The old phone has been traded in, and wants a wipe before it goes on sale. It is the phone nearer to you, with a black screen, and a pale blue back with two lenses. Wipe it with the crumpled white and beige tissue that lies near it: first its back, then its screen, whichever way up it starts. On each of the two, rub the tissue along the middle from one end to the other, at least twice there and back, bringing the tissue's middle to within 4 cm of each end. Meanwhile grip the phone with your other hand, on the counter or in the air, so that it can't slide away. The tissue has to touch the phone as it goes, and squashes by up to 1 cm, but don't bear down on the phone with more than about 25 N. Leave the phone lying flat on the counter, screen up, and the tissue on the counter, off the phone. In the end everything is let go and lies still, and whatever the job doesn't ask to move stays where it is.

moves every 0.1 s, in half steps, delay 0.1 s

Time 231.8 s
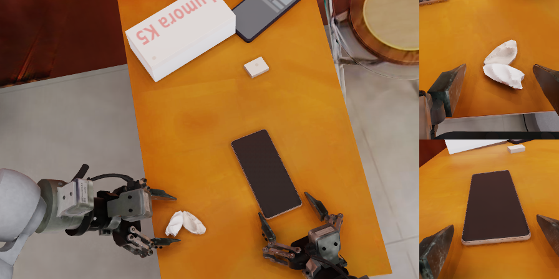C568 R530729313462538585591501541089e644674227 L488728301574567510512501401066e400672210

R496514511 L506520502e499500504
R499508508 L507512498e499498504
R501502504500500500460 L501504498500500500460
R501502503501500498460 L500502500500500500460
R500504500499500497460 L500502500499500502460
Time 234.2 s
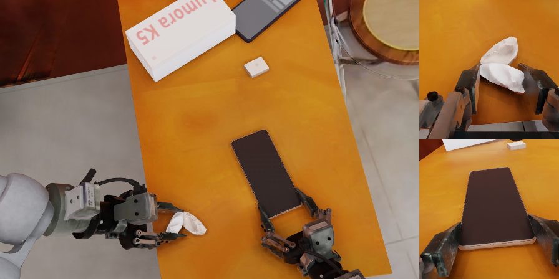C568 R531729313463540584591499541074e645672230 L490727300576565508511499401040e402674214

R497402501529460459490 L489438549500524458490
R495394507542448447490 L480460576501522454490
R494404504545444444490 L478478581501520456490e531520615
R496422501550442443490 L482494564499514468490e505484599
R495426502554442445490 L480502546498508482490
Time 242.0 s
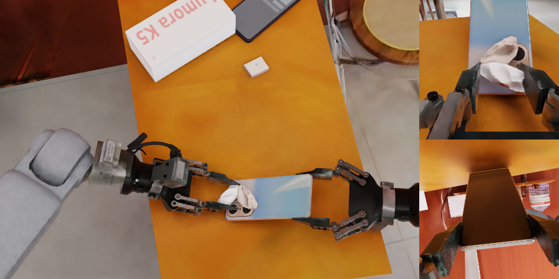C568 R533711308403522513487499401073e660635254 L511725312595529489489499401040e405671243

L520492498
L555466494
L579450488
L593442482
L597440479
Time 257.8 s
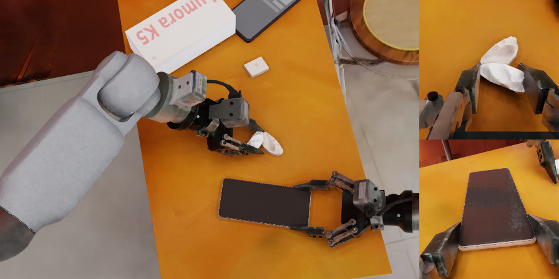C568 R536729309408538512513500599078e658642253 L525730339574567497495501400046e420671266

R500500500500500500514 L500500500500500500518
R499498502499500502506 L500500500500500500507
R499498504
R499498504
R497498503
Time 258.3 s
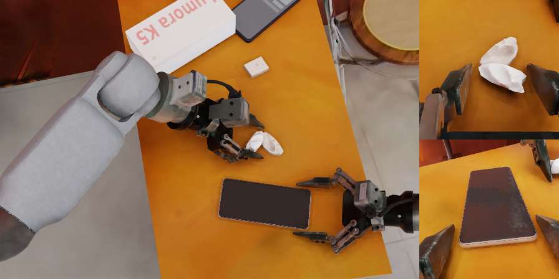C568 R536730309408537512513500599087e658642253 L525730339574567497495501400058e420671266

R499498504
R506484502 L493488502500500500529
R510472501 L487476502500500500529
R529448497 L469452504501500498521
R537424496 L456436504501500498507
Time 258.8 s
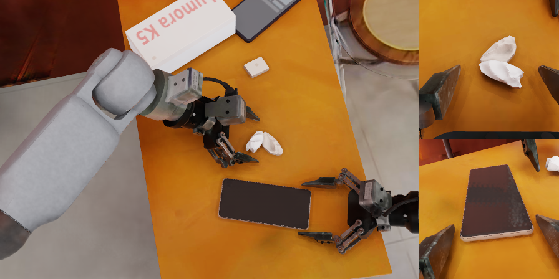C568 R540726308408538512513501599087e659635254 L522725338575567496495500400086e418669266

R550428497 L444438508
R549436494 L447444507
R534456493 L461464503
R519470494 L476476502
R502480494 L492488499
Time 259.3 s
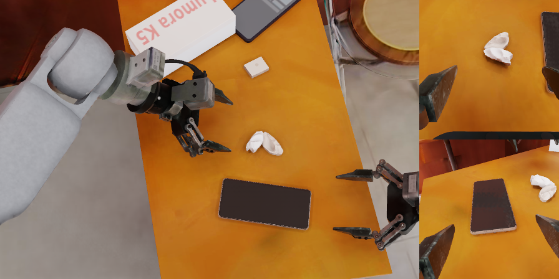C568 R551715307409539512513500599087e661618254 L510714339575567497496500400087e412664263

R496484499 L500494500
R490486499
R489488500
R489488500
R491488501
R491488501
R491488501
R491488501
R491488501
R491490501
R493492502
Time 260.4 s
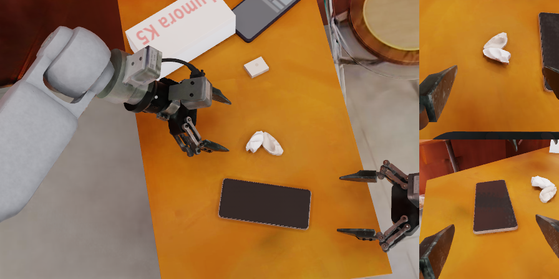C568 R551714307408538512513501599087e661616255 L510714339575567497496500400087e411663263

R495494502
R497494501
R497496501
R497496501
hold
hold
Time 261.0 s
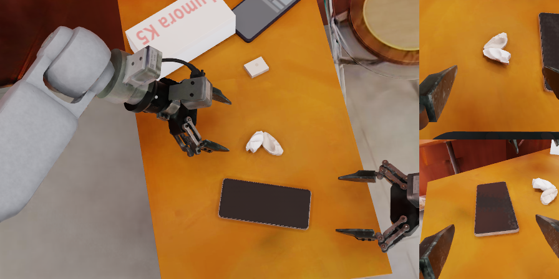C568 R551714307408538512513501599087e661616255 L510714339575566497496500400087e411663263

hold
hold
hold
hold
hold
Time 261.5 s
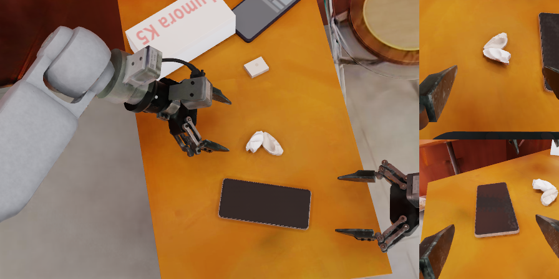C568 R550713307408537512513501599087e661616255 L510714339575566497496500400087e411663263

hold
hold
hold
hold
hold
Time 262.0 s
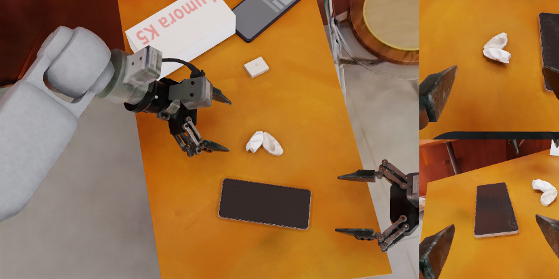C568 R550713307408537512513501599087e661616255 L510714339575566497496500400087e411663263

done
